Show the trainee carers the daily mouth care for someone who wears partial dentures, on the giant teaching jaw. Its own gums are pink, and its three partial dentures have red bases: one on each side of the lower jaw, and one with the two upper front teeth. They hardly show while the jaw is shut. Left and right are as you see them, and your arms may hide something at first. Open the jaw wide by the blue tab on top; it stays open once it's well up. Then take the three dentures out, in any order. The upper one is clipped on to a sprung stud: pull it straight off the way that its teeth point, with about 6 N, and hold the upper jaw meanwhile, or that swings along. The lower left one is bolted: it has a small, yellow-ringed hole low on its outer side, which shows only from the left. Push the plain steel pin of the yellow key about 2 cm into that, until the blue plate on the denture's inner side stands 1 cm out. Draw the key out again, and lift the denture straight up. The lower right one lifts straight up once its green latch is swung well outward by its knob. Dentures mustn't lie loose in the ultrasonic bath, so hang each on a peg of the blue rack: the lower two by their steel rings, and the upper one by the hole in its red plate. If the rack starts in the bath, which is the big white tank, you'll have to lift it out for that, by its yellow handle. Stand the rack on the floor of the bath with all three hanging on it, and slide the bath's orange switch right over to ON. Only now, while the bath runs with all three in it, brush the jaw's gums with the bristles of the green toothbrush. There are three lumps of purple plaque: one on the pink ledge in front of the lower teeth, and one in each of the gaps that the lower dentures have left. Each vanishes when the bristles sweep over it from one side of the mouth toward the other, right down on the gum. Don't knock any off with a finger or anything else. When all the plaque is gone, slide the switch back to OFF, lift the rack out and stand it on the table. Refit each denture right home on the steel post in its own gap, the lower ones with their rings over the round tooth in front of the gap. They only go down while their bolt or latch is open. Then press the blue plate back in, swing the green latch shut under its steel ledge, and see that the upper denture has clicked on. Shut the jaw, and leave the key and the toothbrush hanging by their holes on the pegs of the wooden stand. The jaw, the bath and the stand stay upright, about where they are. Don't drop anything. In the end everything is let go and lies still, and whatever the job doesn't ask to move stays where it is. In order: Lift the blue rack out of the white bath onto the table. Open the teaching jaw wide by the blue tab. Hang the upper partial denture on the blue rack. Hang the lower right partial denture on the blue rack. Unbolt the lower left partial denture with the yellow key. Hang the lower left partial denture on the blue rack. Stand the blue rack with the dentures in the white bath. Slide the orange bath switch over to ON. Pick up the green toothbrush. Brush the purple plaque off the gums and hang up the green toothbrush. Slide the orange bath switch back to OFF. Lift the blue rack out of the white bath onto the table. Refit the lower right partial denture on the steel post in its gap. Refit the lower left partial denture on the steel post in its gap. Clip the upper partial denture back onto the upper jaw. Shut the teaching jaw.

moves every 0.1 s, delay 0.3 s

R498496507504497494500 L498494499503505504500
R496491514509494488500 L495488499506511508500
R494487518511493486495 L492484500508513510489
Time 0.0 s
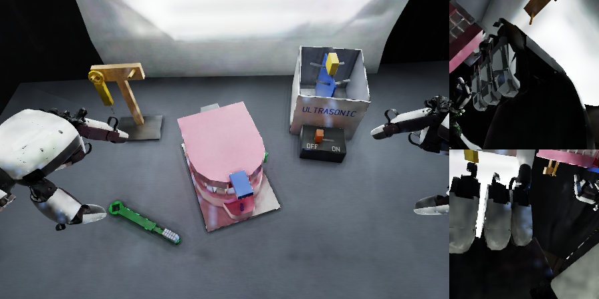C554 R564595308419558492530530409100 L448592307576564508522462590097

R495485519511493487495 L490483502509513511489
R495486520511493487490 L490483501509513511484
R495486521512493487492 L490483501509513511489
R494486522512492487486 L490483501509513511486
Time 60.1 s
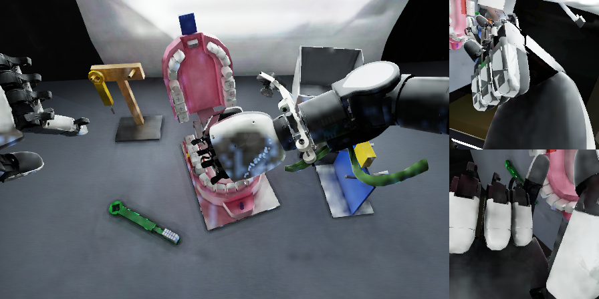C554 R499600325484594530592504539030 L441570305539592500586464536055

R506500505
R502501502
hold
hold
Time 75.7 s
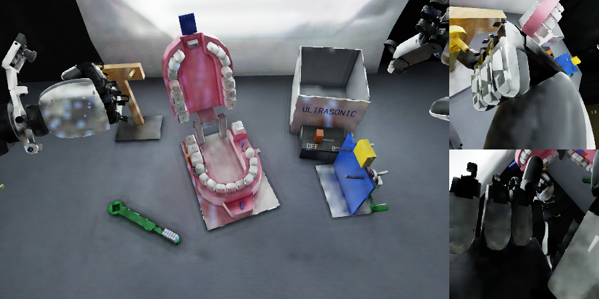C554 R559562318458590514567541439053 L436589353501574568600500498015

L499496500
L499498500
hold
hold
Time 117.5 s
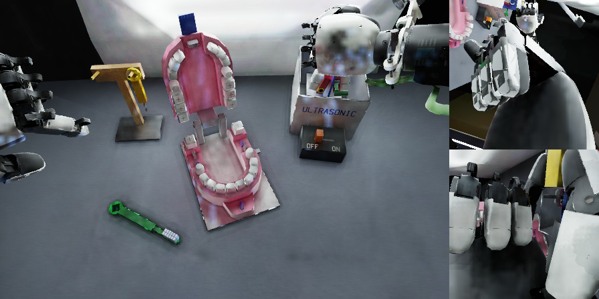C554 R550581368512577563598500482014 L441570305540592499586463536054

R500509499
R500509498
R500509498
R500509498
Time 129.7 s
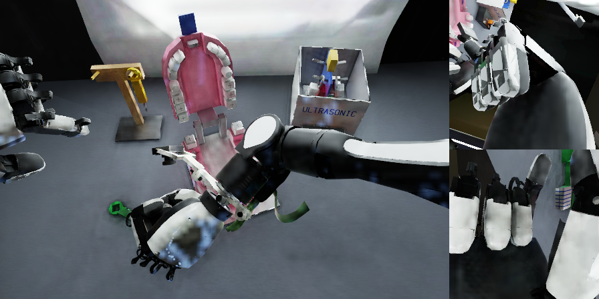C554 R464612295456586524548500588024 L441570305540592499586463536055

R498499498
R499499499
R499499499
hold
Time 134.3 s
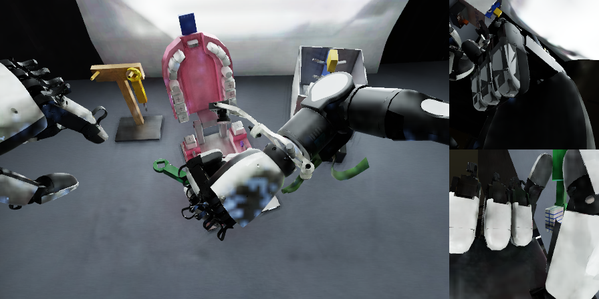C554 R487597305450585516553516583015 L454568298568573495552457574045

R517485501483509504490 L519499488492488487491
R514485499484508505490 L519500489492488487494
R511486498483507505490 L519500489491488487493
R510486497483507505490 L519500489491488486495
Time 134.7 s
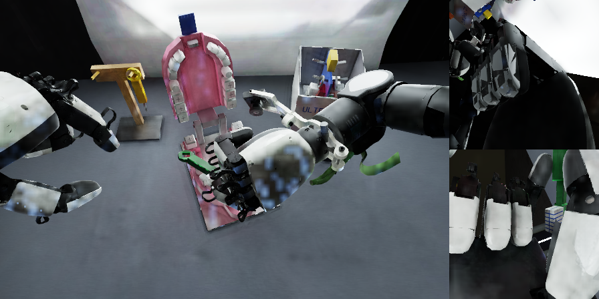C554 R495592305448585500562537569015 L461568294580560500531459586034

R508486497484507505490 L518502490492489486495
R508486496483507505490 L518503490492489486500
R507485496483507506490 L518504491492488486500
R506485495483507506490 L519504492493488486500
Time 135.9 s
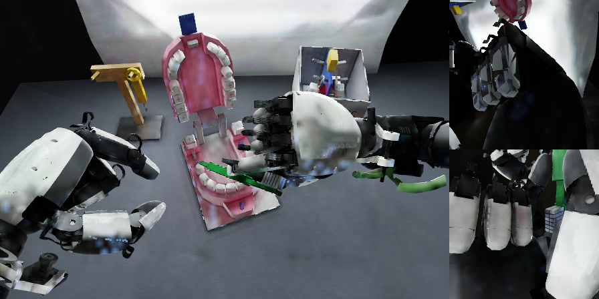C554 R502580297429556458560580505015 L476570288594523527478478595026

R502485498483506507490
R502485498483506507490
R501486498483506507490
R501487499483506506490
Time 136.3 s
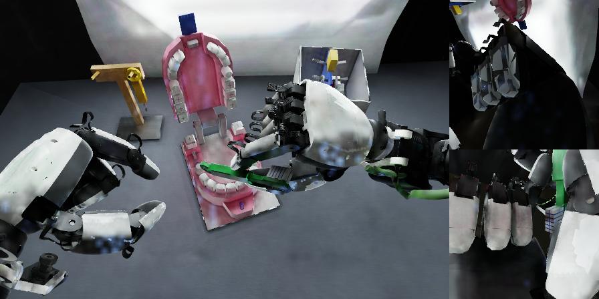C554 R503576295421538451553582480015 L476571288594523527478478595026

R500488499482505506490
R500488499482505507490
R498489499483506507490
R497490499483505507490
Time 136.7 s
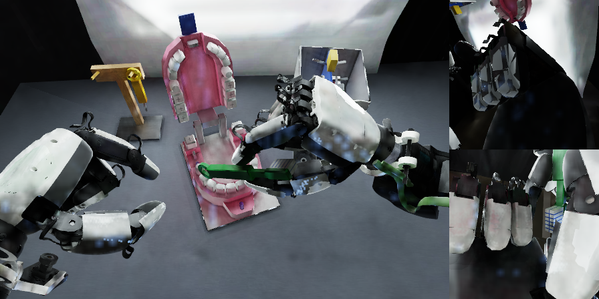C554 R503571294416518449544578455015 L476571288594523527478478595026

R496491498482504507490
R495492498482504507490
R493494498482503507490
R491494498482503507490
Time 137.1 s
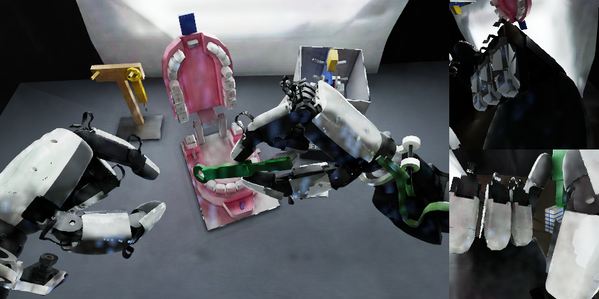C554 R502569293412498453534567434015 L476571288594523527478478595026

R489495498482502507490
R487496496481501507490
R485497496483501507490
R486498496485500507490
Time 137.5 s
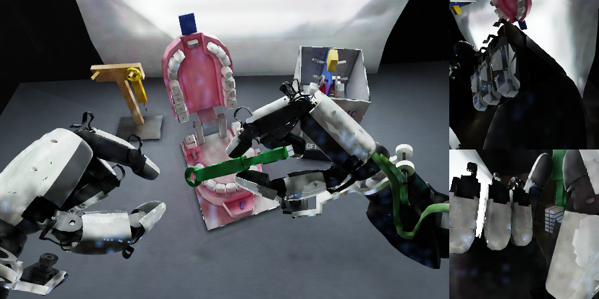C554 R500567293411479459525551418015 L476571288594523527478478595026

R488498496488500505490
R490498498491500504490
R491497499493500504490
R491497499493500504490
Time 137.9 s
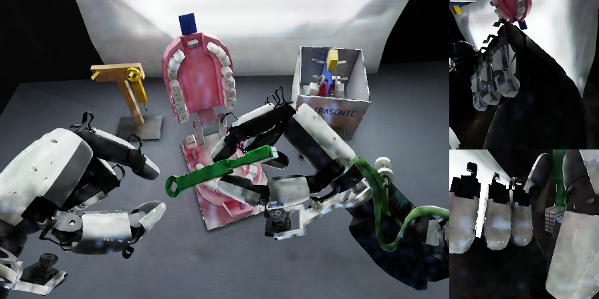C554 R495568291413464466522534408014 L476571288594523527478478595026

R491496499493499504490
R491496499493499504490
R494496500496500503490
R496496500
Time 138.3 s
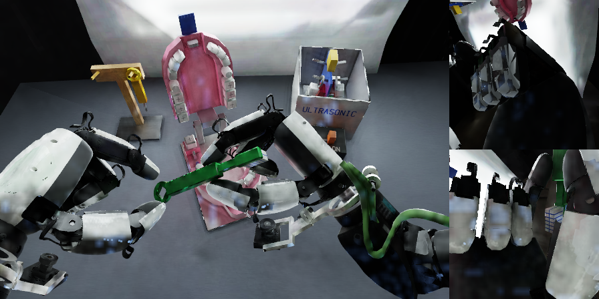C554 R493568290415457469522525406014 L476571288594523527478478595026

R498495501
R499495502
R499495502
R499495503
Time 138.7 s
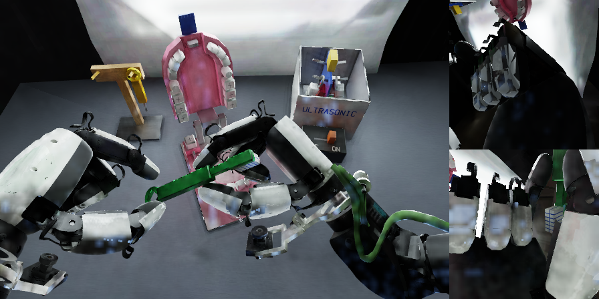C554 R491568290416455471522521405014 L476571288594523527478478595026

R500497502
R500498501
hold
hold
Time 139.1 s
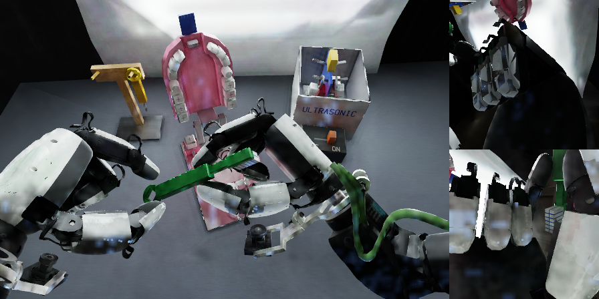C554 R491567290416454471522521405014 L476571288594523527478478595026

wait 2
L505501502
L509502503
L512501502499501499500
L511502501
L509502501
L509503502
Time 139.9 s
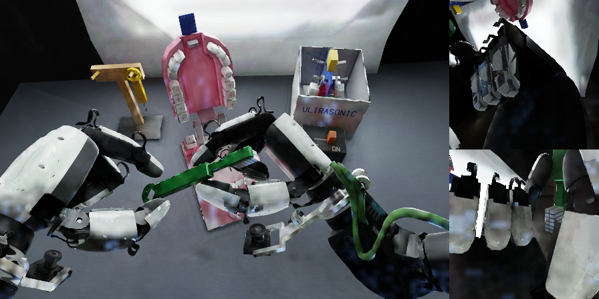C554 R491567290416454471522521405014 L478571288594524526479478595026

L509503502
L508502501
L505501500499501499476
L502501500499500499476
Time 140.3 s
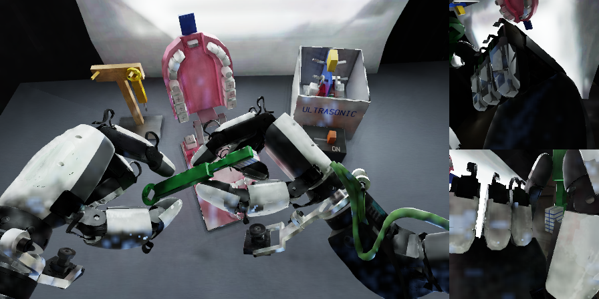C554 R491567290416454471522521405014 L481571289594524526479478595026

L500501500499500500488
L500501500500500500489
L500500500500500500489
L501500500500500500489
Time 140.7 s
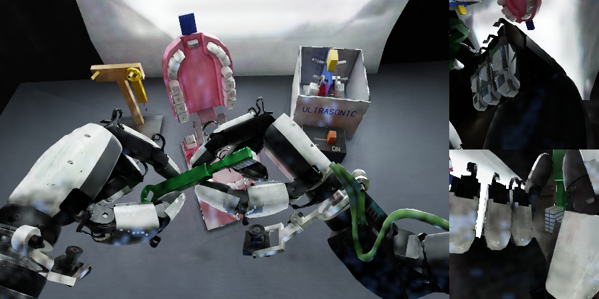C554 R490567290416454470522521405014 L482572289594523525479478595015

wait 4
R500500500500500500514
R500500500500500500513
R500500500500500500510
R500500500500500500506
R500500499500500500505
R500501499500500500505
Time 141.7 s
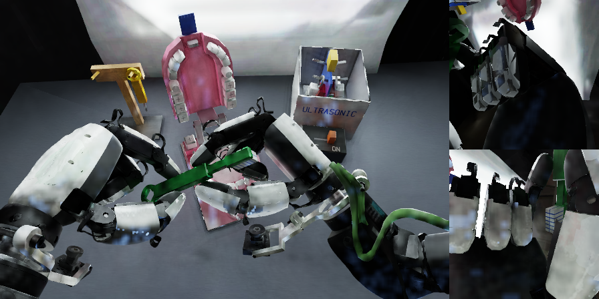C554 R491567290416453471521521405017 L482572289594523526479478595015

R500501500500500500505
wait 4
R513507504
R525513509501500499500
R521513509
R525505512506502493505 L491508507497499505490
R530498513510502490505 L483515515493497510490
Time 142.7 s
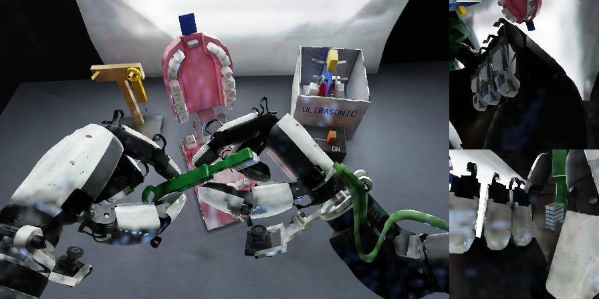C554 R493568290418452470522521405018 L482572289594523525479479596015

R529498513509503491505 L484512515494496509490
R532497515509503490511 L483510516495496508490
R534496514511502488510 L480515517494496511490
R527497511509502491509 L484512514495496508490
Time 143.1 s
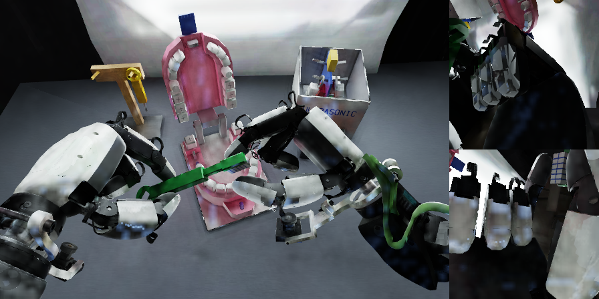C554 R504569295412463469521528407019 L478576293590535526479483596015

R530497514509503490514 L486511516495496507490
R533497514511503488513 L483516517493497511490
R527497511509503490510 L489512514494497507490
R531496514509503490514 L488512515494496507490
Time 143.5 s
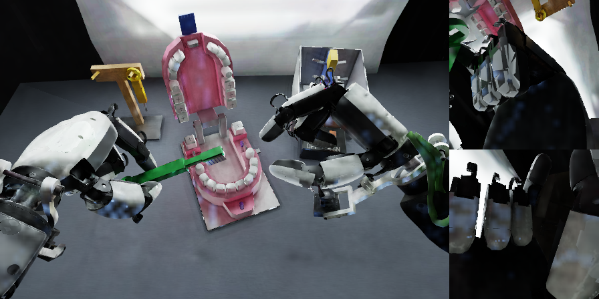C554 R513568299408478467524537410026 L470582298582550527477486596015

R535495514511503488513 L484516518493496510490
R528497512509503490510 L489512514495497506490
R531495514510503490514 L488512515495497507490
R535495515511503488513 L484517517493497511490
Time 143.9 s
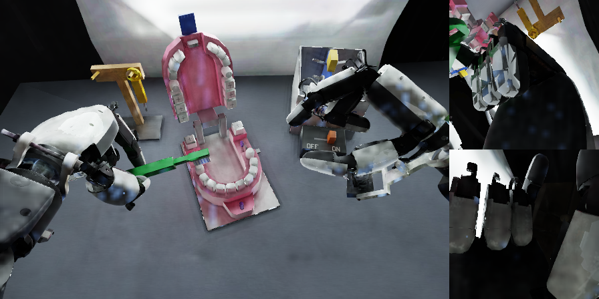C554 R524567303406496467528545415036 L463588304572565525474492596015

R527497511509502490510 L490513515495496507490
R530495514510503490513 L489513515495496507490
R534495514511503488512 L485517517493496510490
R528497511509502490510 L489514515495497507490
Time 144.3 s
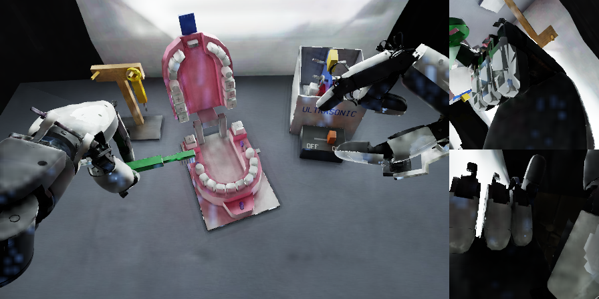C554 R534566308405512471531552420044 L457593310562575523470495595015

R529495512509502491508 L497506509498498502490
R528496512509502490507 L502502502
R527497511509503490506 L502501500
R518497508506502494505
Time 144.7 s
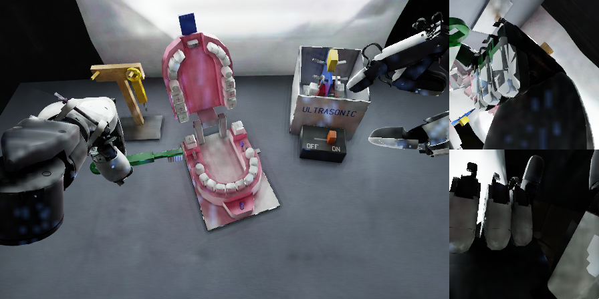C554 R544564312407527475536558427052 L452597315553582520467499594015

R515497506504501496505
R514498506504501495505
R513499505504501495500
R512499505504501496500
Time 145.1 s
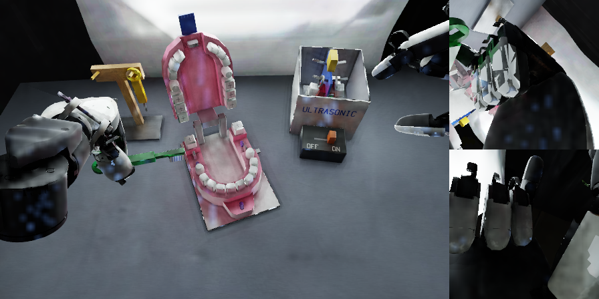C554 R552563315409537480540561431053 L453597315554582520467499594015

R511499504503501496500
R510500503503501496500
R509499504503501497500
R509499504503501497500
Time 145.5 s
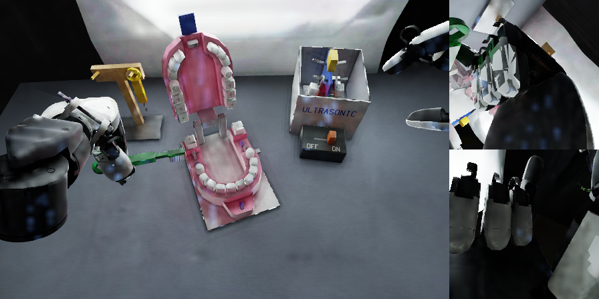C554 R555563317411542483542562433053 L453597315554582520467499594015

R508499503502501497500
R505500502
R503500501
R502500501
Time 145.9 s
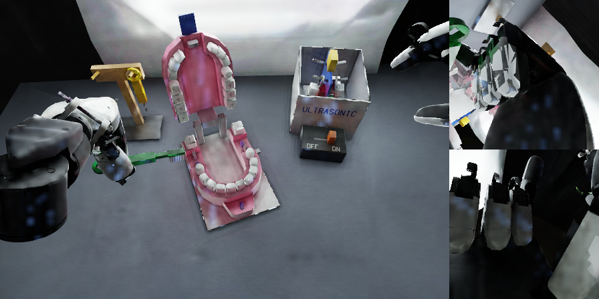C554 R558563318412546485543563435053 L453597315554582520467499594015

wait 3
L501508500
L502516501
L502521500499500500490
L502520501
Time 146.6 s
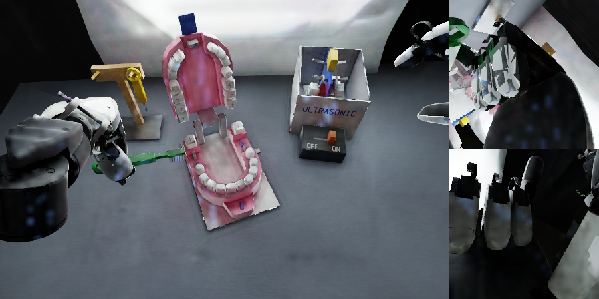C554 R559562318413547486544563436053 L453598315554581520466499594015

L506516502
L511511504
L516506505
L518502506
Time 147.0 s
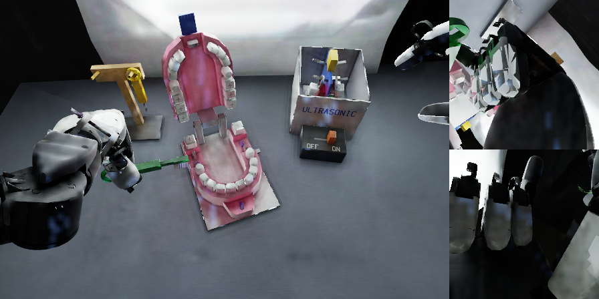C554 R559562318413547486544563436053 L454605315554582519466500594015

L520500506
L521499506
L526498512
L530499519
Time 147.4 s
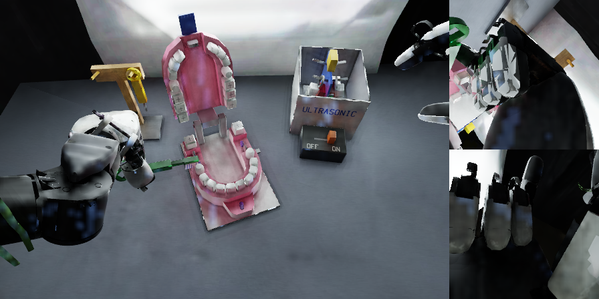C554 R559562318413547486544563436054 L459607317554582519467500594015

L534500522
L535500522
L531502515
L526504509
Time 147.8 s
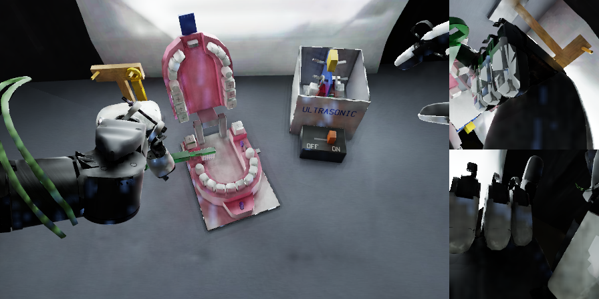C554 R559562318413547486544563436054 L469606324554582520466499594015

L522504506
L522502506
L527498505499502497490
L531494505499504496490
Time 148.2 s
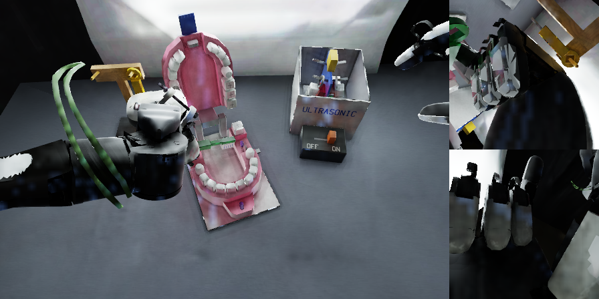C554 R559562318413547486544563436054 L475606328552583521464499593015

L530478503501505495490
L528462502502505494490
L520468487502505494490
L512483472501504494490
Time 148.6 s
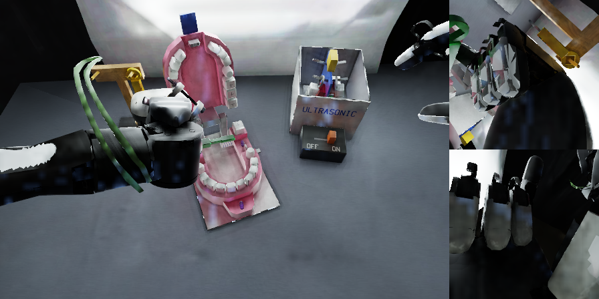C554 R559562318413547486544563436054 L476605329548585520462500592015

L495496465
L484499466
L484499465
L486499465
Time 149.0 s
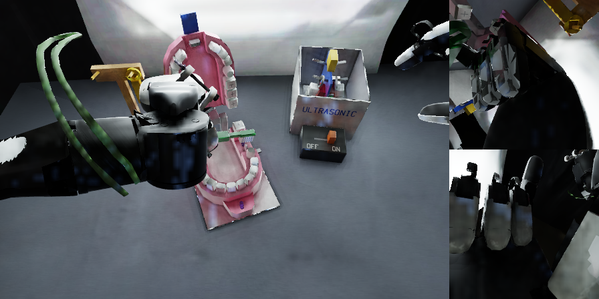C554 R559562318413547486544563436054 L484596323556581518468501595015

L487499464
L486498464
L486499465
L488506467
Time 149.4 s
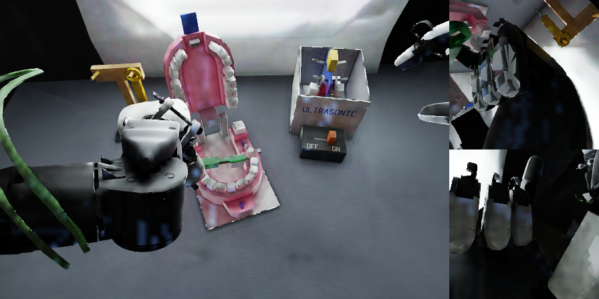C554 R559562318413547486544563436054 L479596308556581518467501594015

L489513469
L493522480
L496527493
L504521502
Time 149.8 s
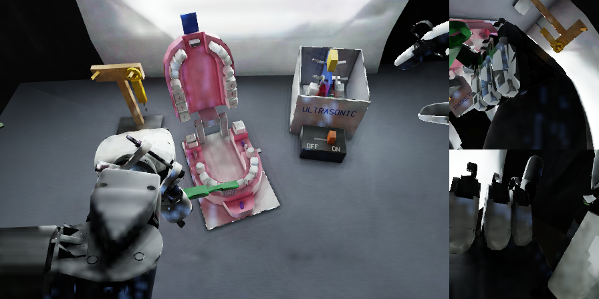C554 R559562318413547486544563436054 L475599295556581519466501594015

L511513504
L518506505
L520503504
L518496504
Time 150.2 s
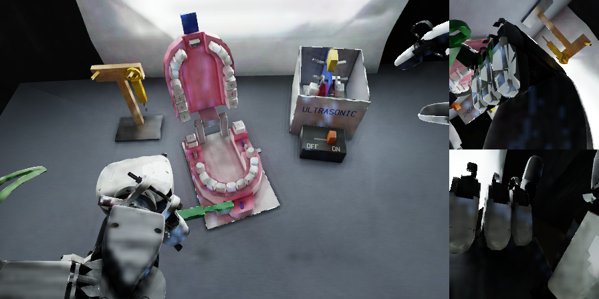C554 R559562318413547486544563436054 L475606294554582519466500594015

L516490503
L509476503
L504466502
L500475502
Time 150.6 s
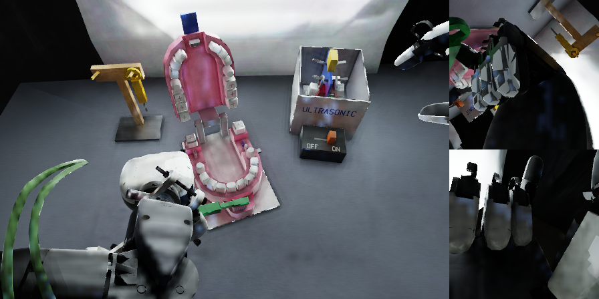C554 R559562318413547486544563436054 L482605295555582518467502594015

L498490501
L497500499
hold
hold
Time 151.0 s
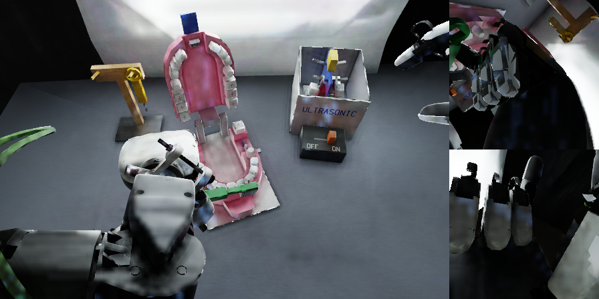C554 R559562318413547486544563436054 L483596297555581519467500594015

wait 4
L498494513499499499490
L496488527498499499490
L494483538499498498490
L491492540500497498490
L489501539
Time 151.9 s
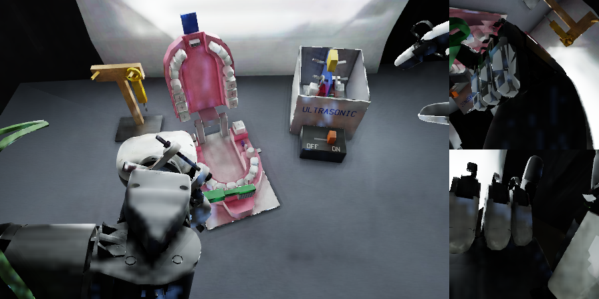C554 R559562318413547486544563436054 L483595299555582515468504595015

L489506535
L493504524
L496504520
L498506518501501500490
